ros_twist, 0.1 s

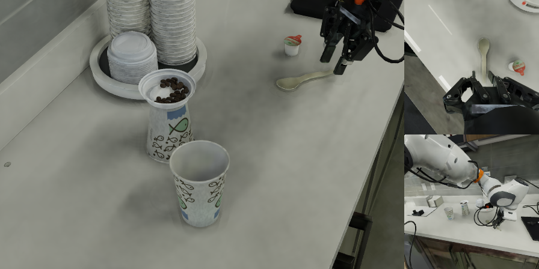R 610 -327 34, 5 35 -93, 98 -22 -3, 39. Camera -25 505 751, 59 -47 -66, -63 -78 -1

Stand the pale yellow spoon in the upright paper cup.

twist: {linear: {x: 0.003, y: -0.002, z: -0.029}, angular: {x: -0.02, y: -0.02, z: -0.03}}
gripper: {position: 0.039}
